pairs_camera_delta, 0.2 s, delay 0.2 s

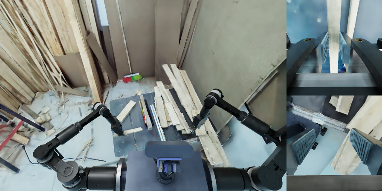R 383 253 1115, 3 62 78, 84 -44 32, 59. L -168 306 1223, 21 57 79, -23 -76 61, 17. Camera 1237, -3 -62 -78

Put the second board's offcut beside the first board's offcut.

R: position x=+71 y=+20 z=+24 rotation rx=+0.4 ry=+15.4 rz=+19.2 grip=+14 | L: position x=+2 y=+33 z=+45 rotation rx=-0.2 ry=+0.1 rz=+0.1 grip=-13
